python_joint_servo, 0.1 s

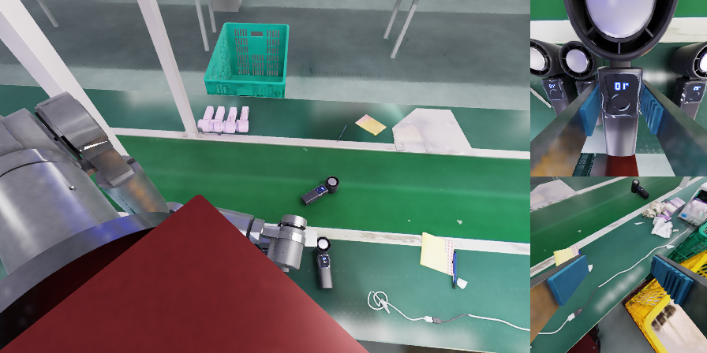R joints 113 -86 73 77 -8 -54 -159, 511 -399 233, 74 -5 -67, -4 -100 3, 74. L joints -91 -92 151 -89 10 95 -100, 272 200 101, 12 12 -99, 63 -78 -2, 37. Torso joints 333. Base. Head 43 56. Camera 40 55 881, 41 39 -82, 69 -73 -1
right.servo_j([1.967, -1.509, 1.281, 1.351, -0.138, -0.934, -2.766])
right.gripper.move(0.074)
left.servo_j([-1.583, -1.614, 2.641, -1.559, 0.173, 1.650, -1.737])
left.gripper.move(0.037)
torso.move(0.333)
base.move(0.000, 0.000, 0.000)
head.move(0.751, 0.980)

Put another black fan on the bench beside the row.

left.servo_j([-1.570, -1.625, 2.677, -1.563, 0.197, 1.657, -1.797])
left.gripper.move(0.024)
head.move(0.749, 0.978)
